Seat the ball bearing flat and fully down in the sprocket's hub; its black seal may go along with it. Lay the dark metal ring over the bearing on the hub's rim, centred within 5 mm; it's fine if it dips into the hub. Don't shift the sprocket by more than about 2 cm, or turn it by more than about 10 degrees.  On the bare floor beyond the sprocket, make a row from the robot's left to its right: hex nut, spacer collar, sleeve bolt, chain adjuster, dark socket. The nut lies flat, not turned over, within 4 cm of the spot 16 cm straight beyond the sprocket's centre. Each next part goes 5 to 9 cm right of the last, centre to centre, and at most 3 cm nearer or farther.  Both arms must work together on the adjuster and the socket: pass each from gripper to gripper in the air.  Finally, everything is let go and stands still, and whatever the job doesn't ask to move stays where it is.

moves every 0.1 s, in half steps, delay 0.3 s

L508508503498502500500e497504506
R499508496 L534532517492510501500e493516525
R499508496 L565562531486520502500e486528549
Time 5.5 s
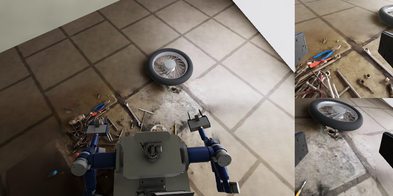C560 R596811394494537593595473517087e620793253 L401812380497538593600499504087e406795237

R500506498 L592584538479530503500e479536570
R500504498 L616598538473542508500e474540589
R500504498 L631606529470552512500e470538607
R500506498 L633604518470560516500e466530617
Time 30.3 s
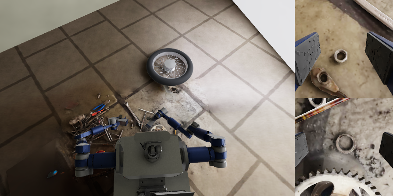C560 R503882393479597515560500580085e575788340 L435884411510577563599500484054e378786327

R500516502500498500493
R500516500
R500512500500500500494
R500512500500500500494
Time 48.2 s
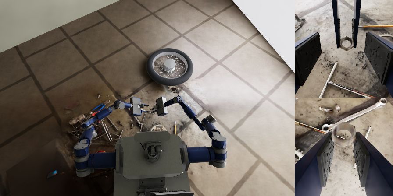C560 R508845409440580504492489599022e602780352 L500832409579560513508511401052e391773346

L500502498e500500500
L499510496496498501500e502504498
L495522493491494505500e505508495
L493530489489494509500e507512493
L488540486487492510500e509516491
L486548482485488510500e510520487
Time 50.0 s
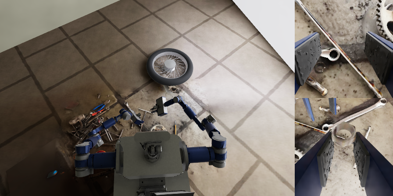C560 R508845409440580504492489599022e602780352 L482871395545589511560479422052e401789334

L456540484491464519500e520520472
L453534486496466518500e516520472
L457528486498466516500e514518474
L461524487498468514500e513516478
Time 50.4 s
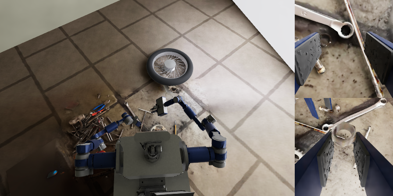C560 R508845409440580504492489599022e602780352 L472882392527595513582484446052e405794328

L465520487500474512500e513512479
L471516490501478510500e510510483
L477512493501482508500e510508487
L484506496501486506500e507506491
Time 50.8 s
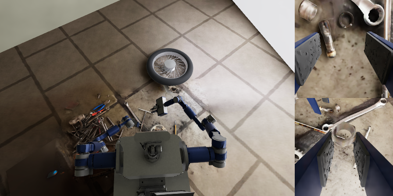C560 R508845409440580504492489599022e602780352 L463888389512598516595494469052e408798323

L490504497501492504500e505502495
Le502500498
hold
hold
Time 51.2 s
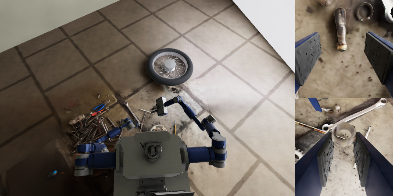C560 R508845409440580504492489599022e601780352 L458890388504598518598499481052e410799320

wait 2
R508522515498512500490e497510492
R531582542494536497490e486532472
R566650549489558494490e474552450
R594692522483566490490e472558438
R599688485484558486490e474550440
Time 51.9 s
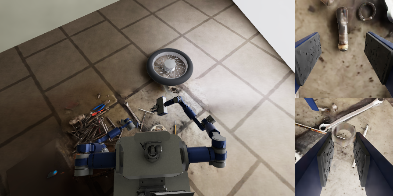C560 R509849413440580508500490599022e600782350 L458890388504598518598500482052e410799320

R567628468487536488490e483532457
R525550481495512495490e494512483
R502506498
hold
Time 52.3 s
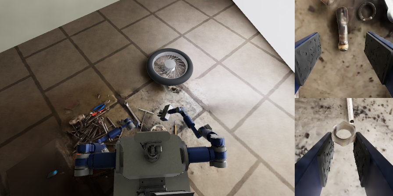C560 R529887415454586522541499591022e595792340 L458890388504598518598500482052e410799320

hold
hold
L501508496498498500488
L501516492498494500488
R498510502 L501518492500494500488
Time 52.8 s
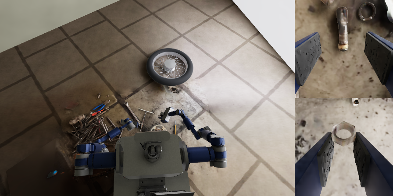C560 R530891414456587522544500590022e594793338 L458890388504598518598500482052e410800320

R498510502e492498503 L501510496500498500491e503502496
R498512502 L500512498
R498510502e492498503 L500510500500500500495e500498502
R498514500500502502490 L500512500500500500495
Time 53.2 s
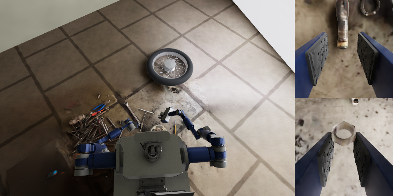C560 R530892414456587522544499590022e594793339 L458893386503598517599500485033e411800319

R500522500 L500518500
R498516500 L500514500
R498508500 L502508500
R500504500500500500514 L502502500500500500473
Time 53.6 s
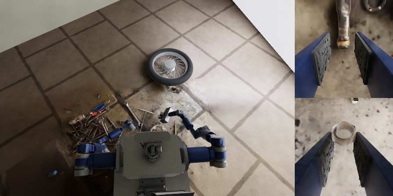C560 R530895414455587523544499590022e591792340 L457897386502599517599500485027e412800319

R500502500500500500514 L500500500500500500473
R500500502500500500509 L500500502500500500486
L500500502500500500486
L500500500500500500486
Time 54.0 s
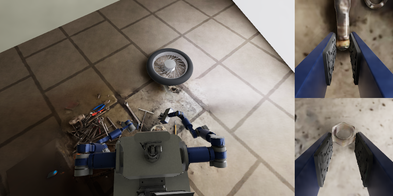C560 R530897414455587523545500589030e589791340 L458898385503599517599500485015e412800319

hold
R503472496 L502472500
R505444495 L502446502500502500490
R497456492500494500500 L507452509502514498490
R487470492502492500500 L515464512502526498490e498500500
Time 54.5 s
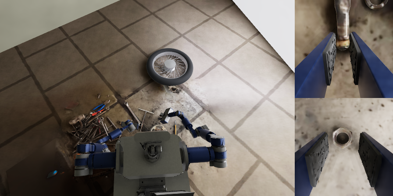C560 R529895415455586523545500589035e590791340 L458897386502599517599500485015e412800320

R481476493502492500500 L518470515502532498490e503498504
R479480493500490500500 L524474517503534496490
R477480493500490502500 L522474519502534498490
R474480495502492502500 L522474519502534498490
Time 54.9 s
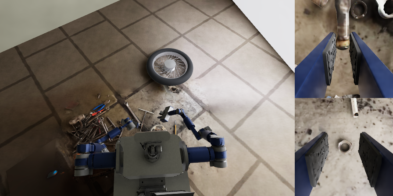C560 R527885414454586522542499591035e596793338 L460888388506598517596499471015e410799320

R475480493500492502500 L524474519503534496490
R475480493500490502500 L524474519503534496490e510490515
R474480495502490500500 L524472519502534498490e514492514
R475480493500492500500 L524472519502534498490
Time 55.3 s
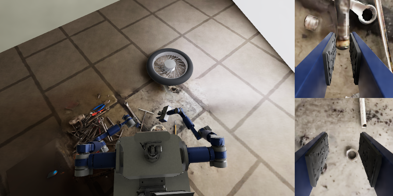C560 R523882412452586519536500593035e595793338 L465882391512598516585498447015e409797325

R475480493500492502500 L522474519503536496490
R474480495502490502500 L524474519503536496490
R475480493502490500500 L524474519502534498490e517482524
R475480493500492502500 L524472519502534498490e521482523
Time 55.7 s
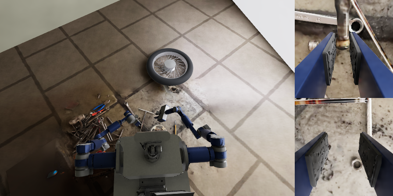C560 R517878410450585516529500596035e594792340 L470876395519597514567498426015e411794329

R475480493500492502500 L524472519503534496490
R474480495500490500500 L524472519503534496490
R477480493500490500500 L524472519502534498490
R474478495502492502500 L526472520502534498490
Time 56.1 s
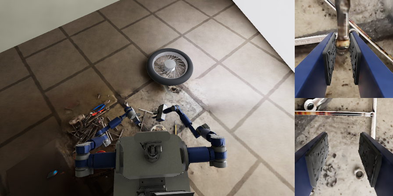C560 R512873409448584513522499597035e592791341 L475871399524597510543499410015e413789335

R475482493502492502500 L526472520503534496490
R475480493500490502500 L524472519503536496490
R477482493500490502500 L522474519502532498490
R478482495500492500500 L522474519502528498490
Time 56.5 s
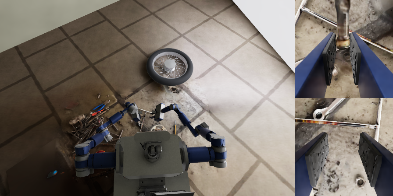C560 R506869407447584509515499599035e589789343 L480865402527596504518499402015e417782342

R486490496 L515482512502518498490
R492494499 L509490507500508498490
L504496503
hold
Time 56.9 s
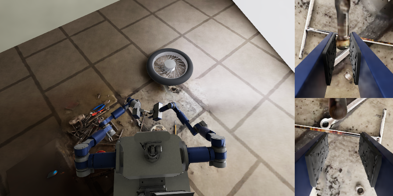C560 R501865406445583506509499600035e587787345 L484861406529596499494501400015e422774348

hold
hold
hold
R490490501500500500493
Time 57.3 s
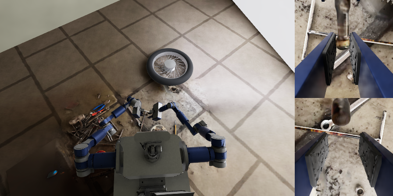C560 R501865406445584506509499600035e586787345 L485860406529596498492501400015e423772349

R478478501500500502493
R473472503500500502495
R474474501
R482482502
R492492501
R496496499500498500474
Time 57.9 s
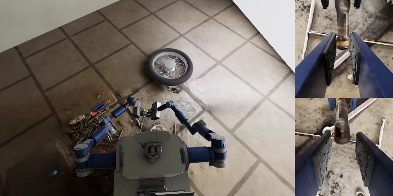C560 R497860406445583505509499600027e584786346 L485860406529596498492501400015e423772349

R498498500500500500474
R500500502502500500486
R500500500500500500486
R500500500500500500486
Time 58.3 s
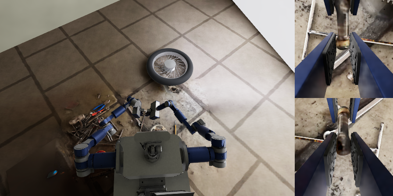C560 R495858406445583505508499600015e583785347 L485860406529596498492501400015e423772349

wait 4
L500500500500500500514
L500500500500500500512
L500500500500500500506
hold
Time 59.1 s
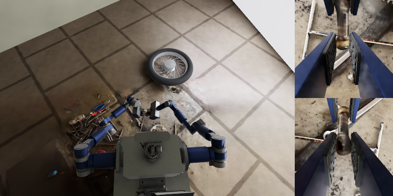C560 R495858406445583505508499600015e583785347 L485860406530596498492501400017e423772349

hold
hold
L494480499500500500513
L490458501500500500513
L488458500500500500517
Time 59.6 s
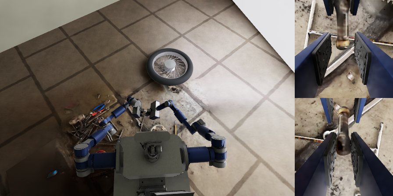C560 R495858406445583506508499600015e583785347 L485860406530595498492501400026e423772349

L490464501500500500513
L492474501
L494484501
L496492499
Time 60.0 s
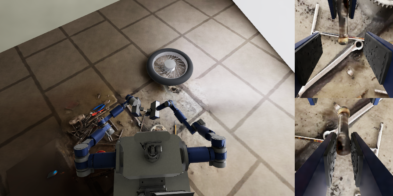C560 R495858406445583506508499600015e583785347 L484852407530595498492501400050e419772349

hold
hold
hold
hold
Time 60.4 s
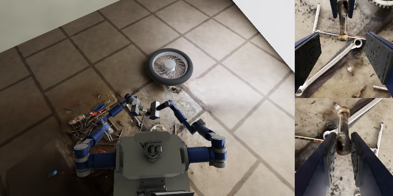C560 R495858406445583506508499600015e583785347 L483849407530595498492501400052e418772350

L496508501500496500500e498506498
L485526504500484502500e493516489
L471550504499472504500e486528480
L457570502498462502500e480540471
L448584499498454502500e474548464
L440592494497450504500e473550458
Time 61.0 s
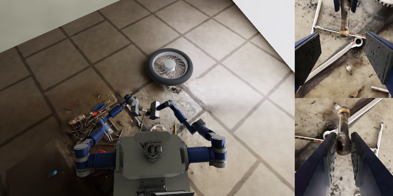C560 R495858406445583506508499600015e583785347 L480853407529596501501501400052e416774348

L435594487497450504500e472548454
L436588483500452502500e472546452
L440578480500458502500e474542452
L449568477500464502500e479534459
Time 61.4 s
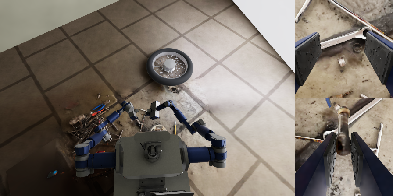C560 R495858406445583506508499600015e583785347 L469871407525596509536499407052e411784340

L462550481502474500500e482524467
L478528487500486500500e490514481
L491510495e499504494
hold
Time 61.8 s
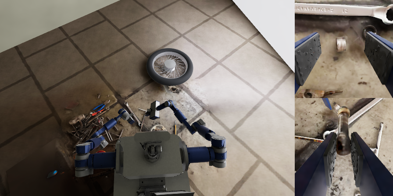C560 R495858406445583506508499600015e583785347 L457886403520597516563500422052e406792331

hold
hold
hold
R523518507498508502490e517510492
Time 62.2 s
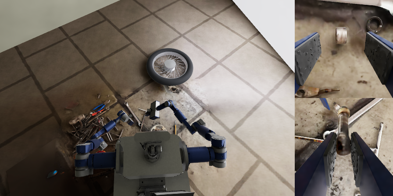C560 R495858406445583506508499600015e584785346 L455889402520597517566499425052e405793329

R587562526495530507490e560534470
R672608541495554509490e611556440
R745630538497568506490e642556416
R777620524502568500490e646538406
R757588508503556494490e622516417
R670548498503534494490e576502447
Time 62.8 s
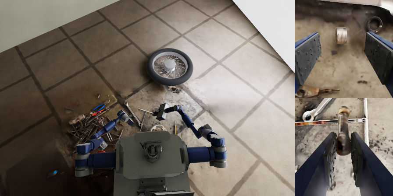C560 R520874413444580520536502593015e599792338 L455889402520597517566499425052e405793329

R567516499503512496490e529500480
R510502499
hold
hold
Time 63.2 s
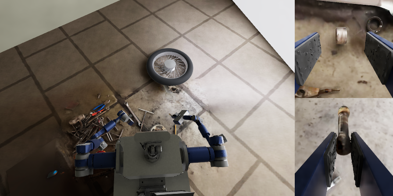C560 R565890415456581539566499575015e621796323 L455889402520597517566499425052e405793329

hold
R500508500 L501508504500502500483
R500514502 L499516506502504500483
R498516502 L499516504502502500491
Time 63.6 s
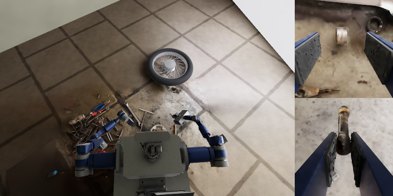C560 R565890415456581539566499575015e621797323 L455889402520597517566499425052e405793329

R498516502 L500518500500500500495
R500516502 L502518500500500500495
R500516502 L502518502
R498512502 L500512500
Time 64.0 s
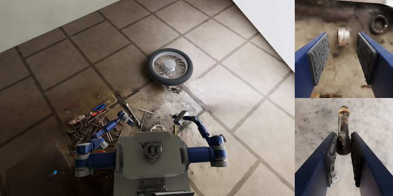C560 R565893415456581539566499575015e619797323 L455892402520596517565500424032e406793330

R498508500 L500508500
R500504500500502502514 L500504500498500500473
R500500500500502502514 L500500500498500500473
R500500500500500500509 L500498502500500500485
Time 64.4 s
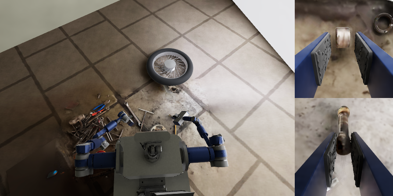C560 R565896415456581539566499575015e617798324 L455895403520596517565500424028e408793330

L500500500500500500485
L500500500500500500485
hold
R503474496 L502474498
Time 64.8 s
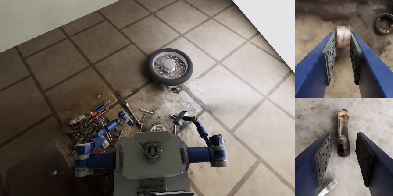C560 R565896416456581540567499575028e617797324 L455895403520597517565500424016e408792331

R503448492500498500500 L504448499
R483448488502484498500 L517446496504506499490
R462454485504476497500 L535450495508510497490
R446456485506472497500 L546454490508512497490
R439458486508466499500 L552454491508514497490
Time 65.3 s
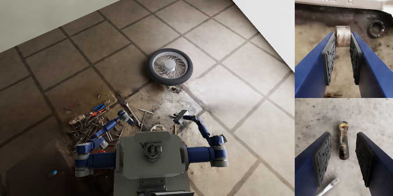C560 R564888415455580540565499576028e621796323 L456888404521596518565500424016e406793330

R437460486506466499500 L553456493509514495490
R435460485506468497500 L553456493511514495490
R433458485506466497500 L554454491510514497490
R433458485506466499500 L554454491509514495490
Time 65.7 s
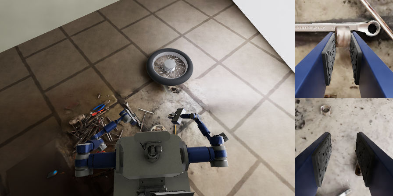C560 R552880411448580532546494589028e623795325 L467877402525594522557504418016e405794328

R435458485508466499500 L554454491511514495490e524512485
R435460485506466499500 L554454491510514497490e533514482
R435458485506466499500 L558456489509514495490
R433458485506466497500 L556454491509514495490
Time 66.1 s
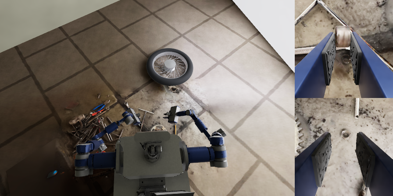C560 R538871407443579522521489597028e619792332 L478867400531591526548509413016e406795327

R433460485506466497500 L554454491511514495490
R435458485506468499500 L555454493511516495490e534506488
R441462486506470499500 L551458493508514497490e540508485
R443464486506472499500 L547460492508510497490
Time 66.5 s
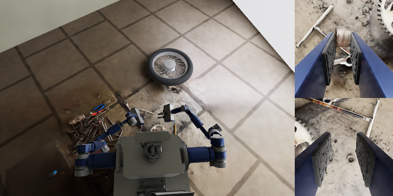C560 R523862404440579510495484599028e613789339 L490857398537588529539514409016e412797325

R463476491504482499500 L529474494506508497490
R482488498502492500500 L514488498
R494496499 L504496501e518504488
Le516506488
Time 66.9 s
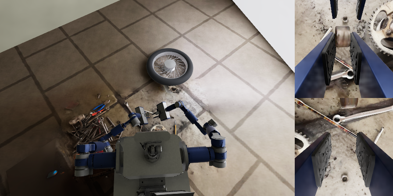C560 R511854400440580501474480594028e605786346 L501848397542585532530520407016e417797324

hold
hold
hold
R492494497
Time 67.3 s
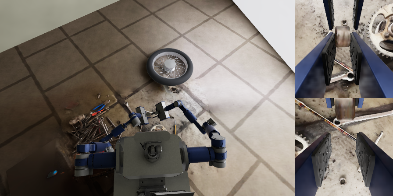C560 R510853400440580500472479594028e603785347 L502847397542585532529520407016e419798322

R485486494
R481484491
R481484491500498500500
R487490494
R492494497
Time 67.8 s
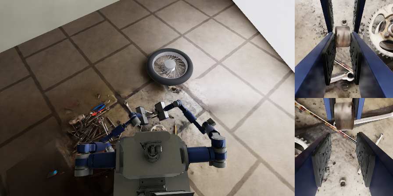C560 R507852399440580500472479594028e603785347 L502847397542585532529520407016e419798322

R498498498500500500472
R500498500500500500472
R500500500500500500485
R498500500500500500485
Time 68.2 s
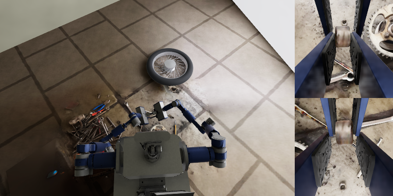C560 R505850398440580499471479593022e602784348 L502847396542585532529520407016e419798322

R500500500500500500485
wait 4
L500500500500500500514
L500500500500500500512
L500500500500500500507
hold
hold
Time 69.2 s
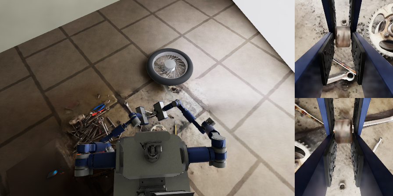C560 R505850398440580499471479593016e602784348 L502847396542585532529520407024e419798322

hold
L489468490500500500525
L476434481500500500525
L482452485500500500506
L491480495e511504489
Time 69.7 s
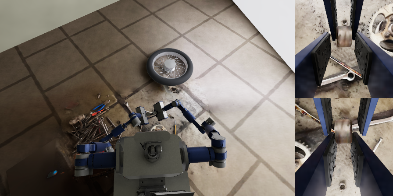C560 R505850398440580499471479593016e602784348 L501846396542585532529520407037e419798322

L496492497e513504490
hold
hold
hold
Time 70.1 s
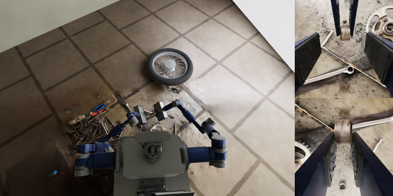C560 R505850398440580499471479593016e602784348 L498837394542585532529521407052e419798322

L500502500e500500500
L496508501498494500500e500500500
L490514503494488501500e498500500
L483520504492484501500e498500502
L479526507492478501500e494502499
L475532507490474501500e494502497
